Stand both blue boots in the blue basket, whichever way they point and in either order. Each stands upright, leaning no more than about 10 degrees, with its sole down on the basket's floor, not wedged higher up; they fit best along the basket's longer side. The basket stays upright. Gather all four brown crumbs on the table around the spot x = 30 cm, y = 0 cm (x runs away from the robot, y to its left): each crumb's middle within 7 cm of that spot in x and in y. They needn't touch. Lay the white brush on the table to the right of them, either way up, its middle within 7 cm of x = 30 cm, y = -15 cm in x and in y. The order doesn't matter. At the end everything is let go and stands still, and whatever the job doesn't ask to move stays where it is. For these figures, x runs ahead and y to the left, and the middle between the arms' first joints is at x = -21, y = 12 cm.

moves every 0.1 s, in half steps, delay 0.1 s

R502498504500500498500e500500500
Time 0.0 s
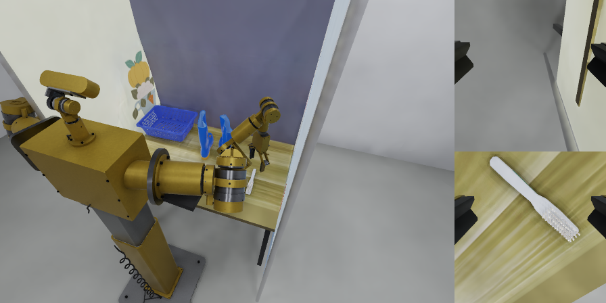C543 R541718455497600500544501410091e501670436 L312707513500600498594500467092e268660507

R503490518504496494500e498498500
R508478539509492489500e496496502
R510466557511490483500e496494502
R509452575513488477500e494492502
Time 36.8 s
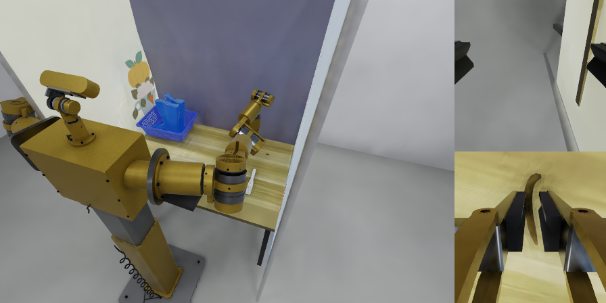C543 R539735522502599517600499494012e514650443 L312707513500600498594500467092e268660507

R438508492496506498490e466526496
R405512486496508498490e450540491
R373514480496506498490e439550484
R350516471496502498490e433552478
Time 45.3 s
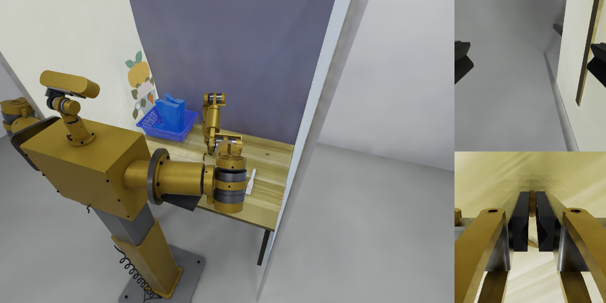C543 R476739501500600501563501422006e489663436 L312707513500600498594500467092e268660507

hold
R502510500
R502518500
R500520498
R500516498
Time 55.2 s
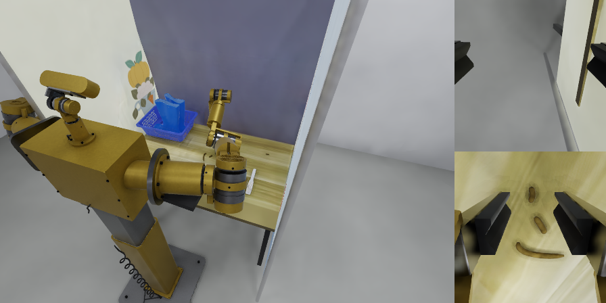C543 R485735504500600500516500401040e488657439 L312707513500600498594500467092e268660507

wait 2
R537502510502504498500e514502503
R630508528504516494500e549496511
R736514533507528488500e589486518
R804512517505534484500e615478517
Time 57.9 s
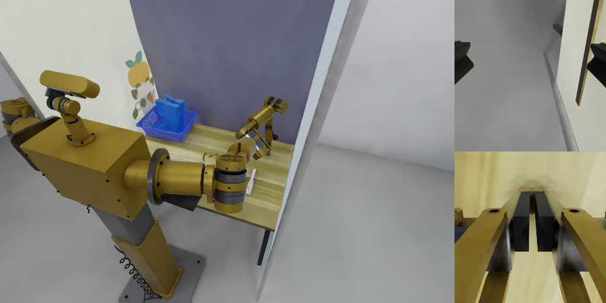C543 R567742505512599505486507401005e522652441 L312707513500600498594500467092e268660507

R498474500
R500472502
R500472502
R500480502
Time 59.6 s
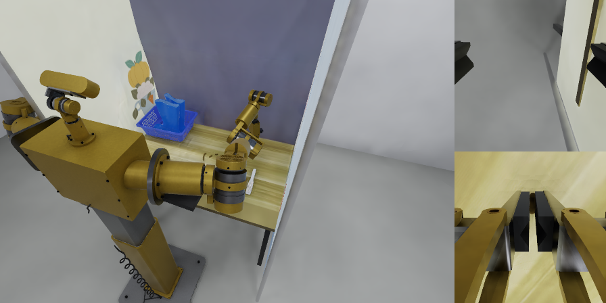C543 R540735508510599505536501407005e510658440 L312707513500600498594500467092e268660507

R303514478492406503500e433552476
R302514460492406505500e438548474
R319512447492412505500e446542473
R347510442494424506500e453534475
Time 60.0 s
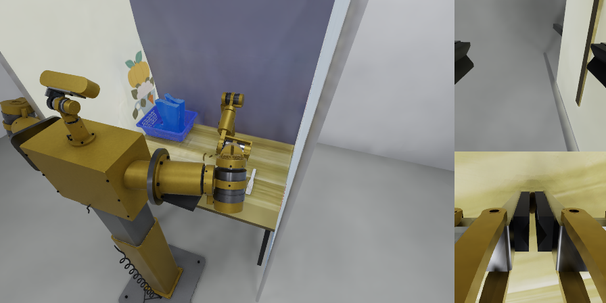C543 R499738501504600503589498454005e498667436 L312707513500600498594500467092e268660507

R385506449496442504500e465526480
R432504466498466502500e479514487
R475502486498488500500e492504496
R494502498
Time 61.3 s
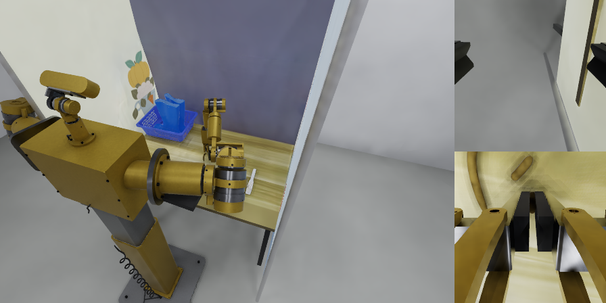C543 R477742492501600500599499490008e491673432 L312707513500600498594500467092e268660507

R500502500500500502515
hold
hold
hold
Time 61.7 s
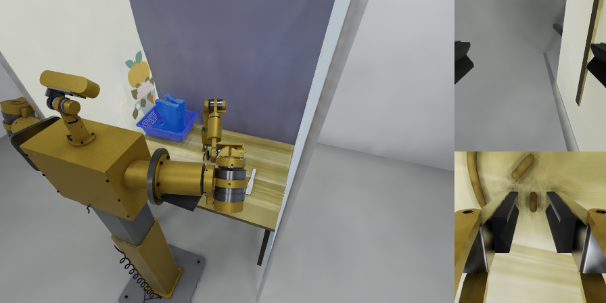C543 R477743492500600500599500490025e491673431 L312707513500600498594500467092e268660507

hold
R500488500500500500522
R500476500500500500522
R500470502500500500514
R500470502
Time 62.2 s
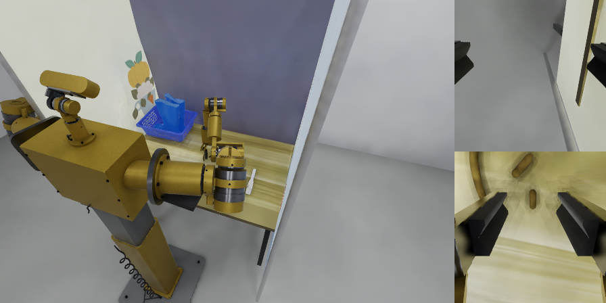C543 R477740492500600500599500489046e491672432 L312707513500600498594500467092e268660507

R500470502
R500480502
R500492502
Re510500503
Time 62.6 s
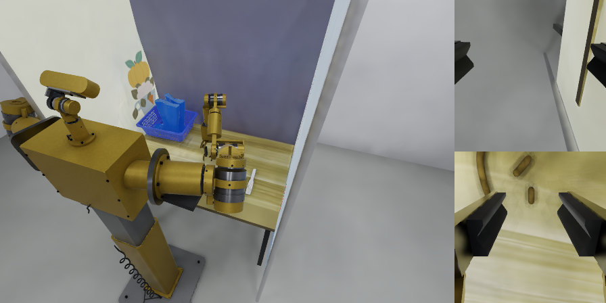C543 R478735492500600500599500489046e491670433 L312707513500600498594500467092e268660507

Re510500501
R504498502
hold
hold
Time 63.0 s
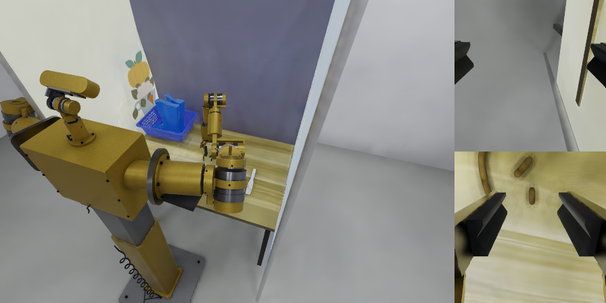C543 R478735492500600500599500489046e492670434 L312707513500600498594500467092e268660507

hold
hold
hold
hold
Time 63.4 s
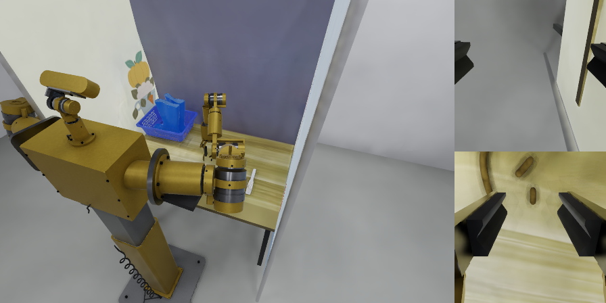C543 R477735492500600500599500490046e492670434 L312707513500600498594500467092e268660507

R506498500e500502498
R524494503502500498500e500502500
R548490507e500502500
R572488505500502496500e502500502
R592488496498504494500e502500502
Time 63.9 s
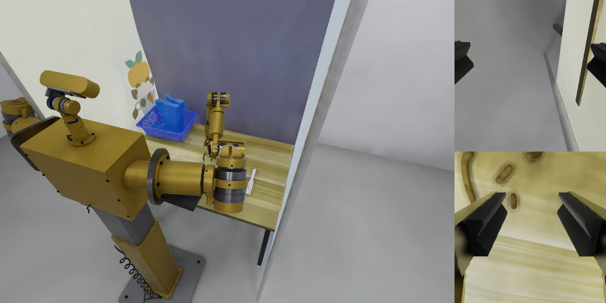C543 R485733493502600501599498490046e492670434 L312707513500600498594500467092e268660507

R605488483496506496500e504500502
R615494461492508498500e506502502
R616500437486510499500e506502502
R610506415482514503500e508502504
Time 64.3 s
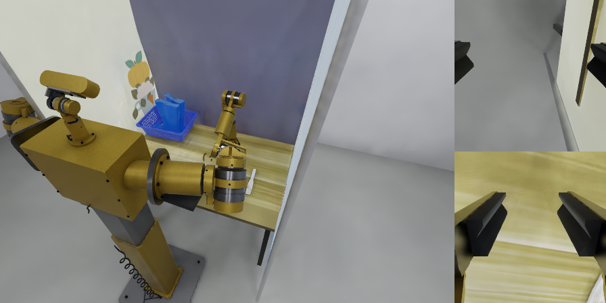C543 R510731487506600496599493487046e493670434 L312707513500600498594500467092e268660507

R597510398480514505500e510504503
R579514385478516507500e510506501
R558512381477516511500e510504501
R537510386479514513500e508504501
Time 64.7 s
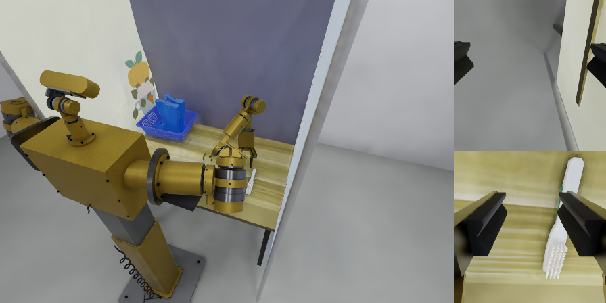C543 R530732464501598479598494479046e495670435 L312707513500600498594500467092e268660507

R520508401483512513500e506506500
R507506424487510511500e506504498
R503504458492506505500e502504498
R501502486e500502500
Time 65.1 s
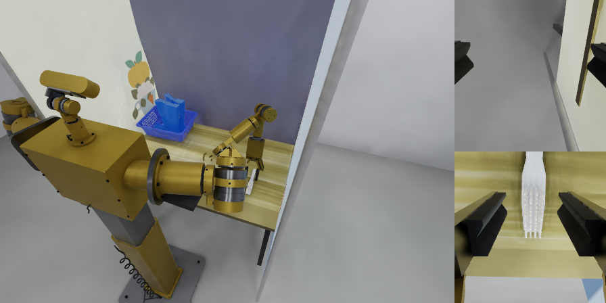C543 R534734445492594468596499472046e497671435 L312707513500600498594500467092e268660507

hold
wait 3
R500512500
R498524500
R498528498
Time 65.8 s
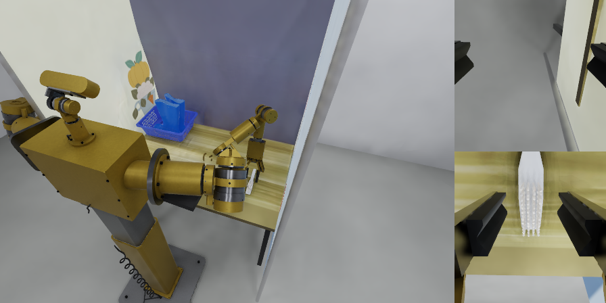C543 R534735444491594467596499472046e497672435 L312707513500600498594500467092e268660507

R498528498
R498526498e486502497
R498524498e486500499
R494514502
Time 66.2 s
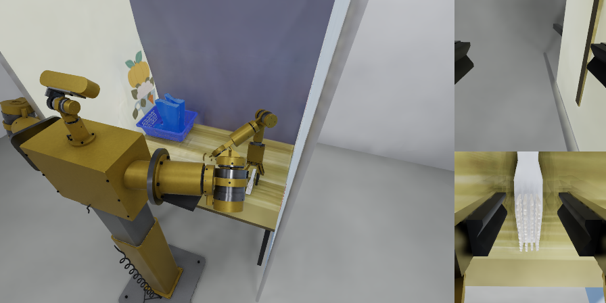C543 R535741444491594467596499471046e496673434 L312707513500600498594500467092e268660507

R496504500500500500460
R498500500500500500460
R500500500500500500466
R500500500500500500475
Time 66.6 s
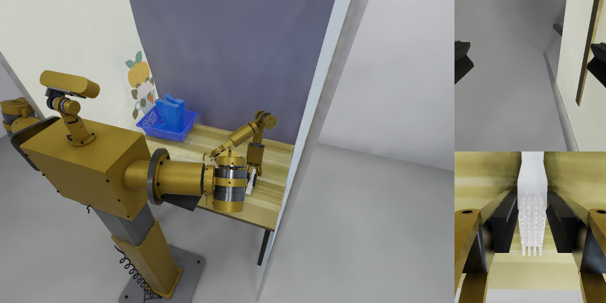C543 R534742444491594467596499472026e495673434 L312707513500600498594500467092e268660507

R500500500500500500475
R500500500500500500475
R500488500
R500476500
R502472502
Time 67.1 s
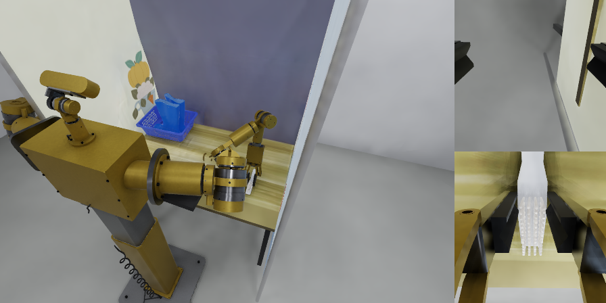C543 R534741443491594467596499471026e495673434 L312707513500600498594500467092e268660507

R502472502
R502472502
R500472502
R500476502
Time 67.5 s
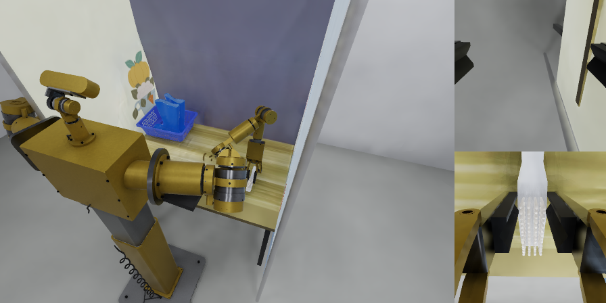C543 R534735444491594467596499472026e495670435 L312707513500600498594500467092e268660507

R502488502e492482507
R502496500e492488505
R494498502
hold
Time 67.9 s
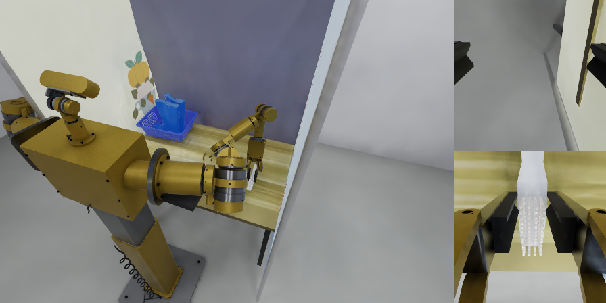C543 R535733444491594467596499471026e494668437 L312707513500600498594500467092e268660507

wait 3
R501500512502492500490e500500500
R501500542504470498490e496496500
R497500578506444496490e490492501
R484500603508426497490e488488501
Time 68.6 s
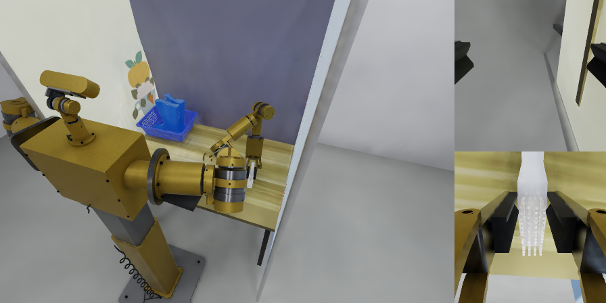C543 R534733450497595468599499487026e494668437 L312707513500600498594500467092e268660507

R467502612504416498490e486486501
R453508603500412498490e488486501
R447512585496416496490e486490499
R446516563492430496490e490490499
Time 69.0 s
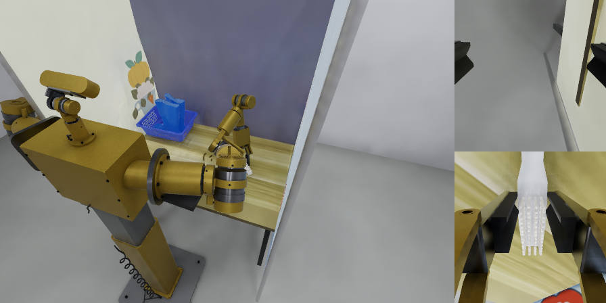C543 R526735473517595475587498549026e491665437 L312707513500600498594500467092e268660507

R456516537492448498490e494490502
R477510519494468498490e496496500
R494504506498488498490e498498500
hold
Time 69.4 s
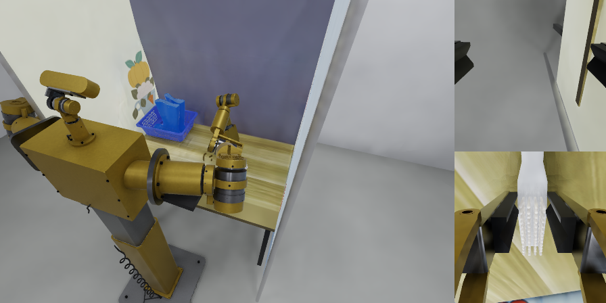C543 R518737480526594478566499575026e489664437 L312707513500600498594500467092e268660507

hold
hold
hold
R500512502
R500524500
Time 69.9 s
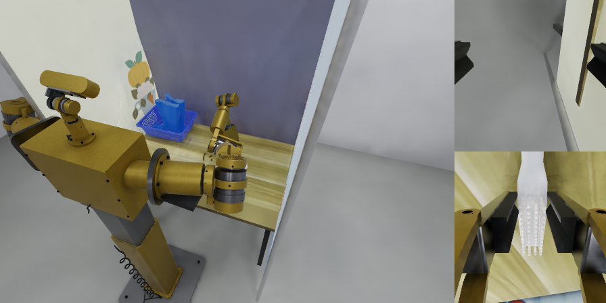C543 R518738481527594479565499576026e489664436 L312707513500600498594500467092e268660507

R500526498
R500516498
R500506498500500500534
R500502500500500500534
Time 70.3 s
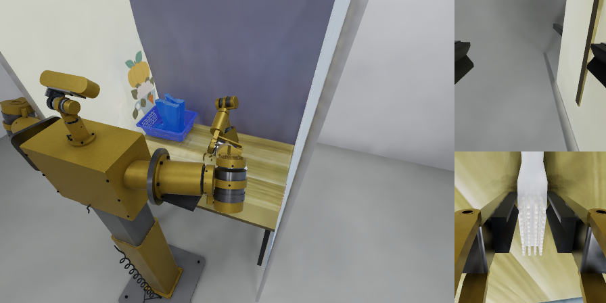C543 R518741481527594478565499576027e489666436 L312707513500600498594500467092e268660507

R500500500500500500529e510498503
R500500500500502500510
R504500500
hold
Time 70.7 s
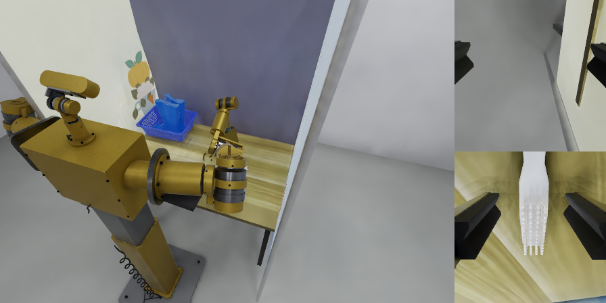C543 R518742480526594478566499576057e490666436 L312707513500600498594500467092e268660507

hold
R500488500500500500533
R500476500500500500533
R500472500500500500522
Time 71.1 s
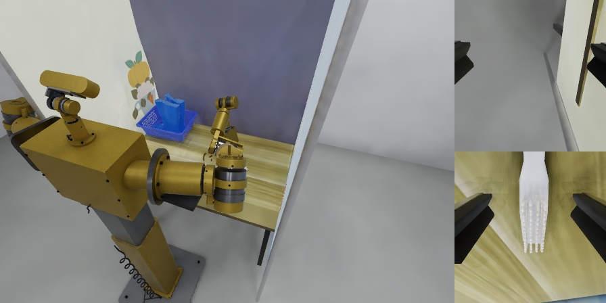C543 R518741480526594478566499575077e490665436 L312707513500600498594500467092e268660507

R500472502500500500505
R500472502
R500470502
R500470502
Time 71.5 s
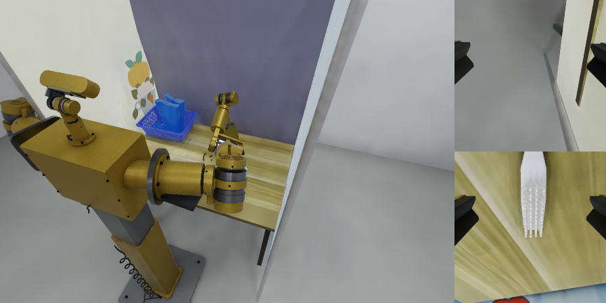C543 R518735480526594478566499575090e490663437 L312707513500600498594500467092e268660507

R500472502
R500482502e516494505
R500494502e514498503
R506498502
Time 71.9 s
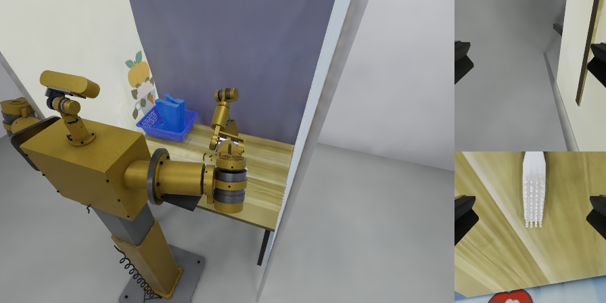C543 R517730481526594478565499576090e491661438 L312707513500600498594500467092e268660507

hold
hold
hold
hold
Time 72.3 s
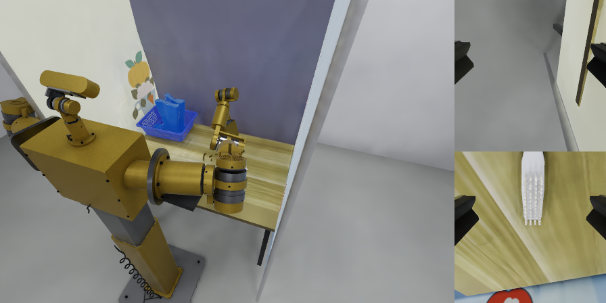C543 R518730480526594478565499576090e492661438 L312707513500600498594500467092e268660507

hold
hold
hold
hold
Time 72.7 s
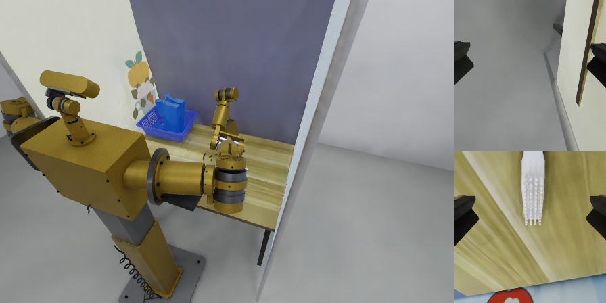C543 R518730480526594478565499576090e492661438 L312707513500600498594500467092e268660507

hold
hold
hold
hold
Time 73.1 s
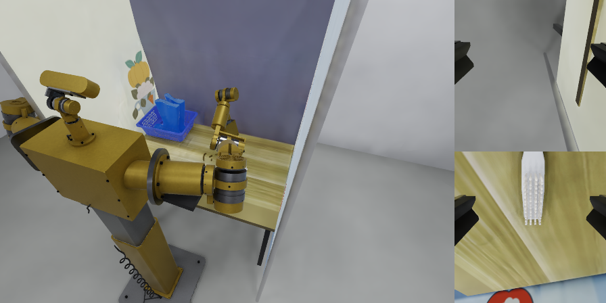C543 R518730480526594478565499576090e492661438 L312707513500600498594500467092e268660507

hold
hold
hold
hold
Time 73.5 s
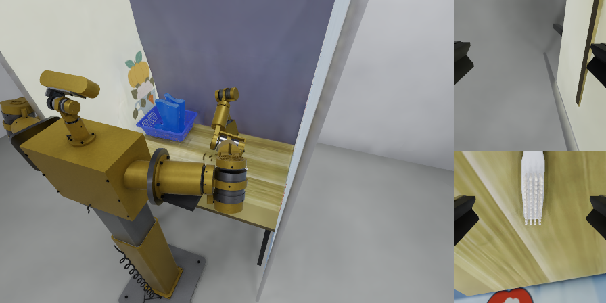C543 R518730480526594478565499576090e492661438 L312707513500600498594500467092e268660507

done
